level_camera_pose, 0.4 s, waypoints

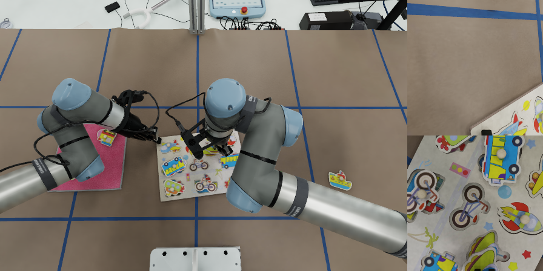R 45 643 205, 1 100 0, -56 0 83, 12. L -154 673 231, 52 85 -8, 84 -53 -13, 0. Camera 692, 1 94 35, 100 -1 0
R511661301501600500444500583012 L462668308552585492584447487000

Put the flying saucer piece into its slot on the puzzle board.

R509666301500600500439500579000 L461668308552585492584448487000
